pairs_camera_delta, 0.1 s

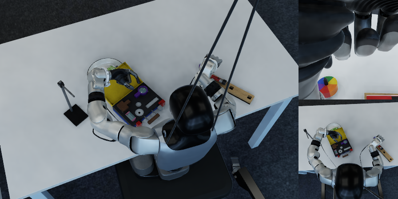R 247 -145 1499, -46 20 86, 49 -76 43, 36, tips -39 69 131, -37 119 130, -32 75 77, -47 78 73, -57 80 60. L -59 -57 1340, 81 58 -7, 45 -55 71, 38, tips 12 72 133, 10 123 131, 14 82 77, 29 84 75, 42 84 66. Camera 1305, 0 -51 -86

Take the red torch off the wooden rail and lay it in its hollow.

R: position x=+6 y=+20 z=+3 rotation rx=-3.3 ry=+1.7 rz=+1.7 grip=-2 thumb thumb_x=+0 thumb_y=+0 thumb_z=+0 index index_x=+0 index_y=+0 index_z=+0 little little_x=+0 little_y=+0 little_z=+0 | L: position x=+0 y=+0 z=+0 grip=+4 thumb thumb_x=+0 thumb_y=+0 thumb_z=+0 index index_x=+0 index_y=-1 index_z=+0 little little_x=+0 little_y=+0 little_z=+0
